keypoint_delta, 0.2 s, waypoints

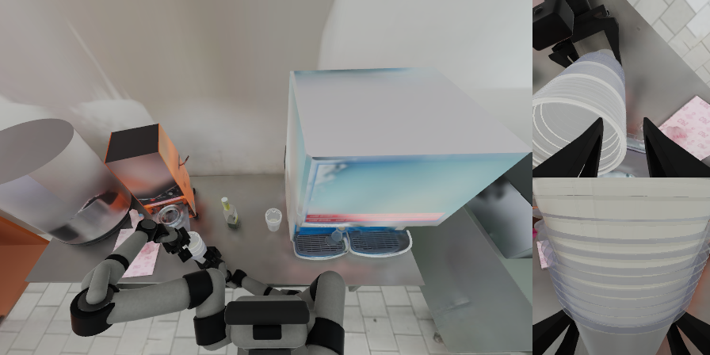R -366 1079 394, -87 6 49, 49 -1 87, 71. L -400 926 368, 0 100 0, -76 0 -65, 37. Camera 1143, -2 77 64, 100 3 0

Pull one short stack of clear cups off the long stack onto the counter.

R499501499521501537482502466 L500500500528500524472500476
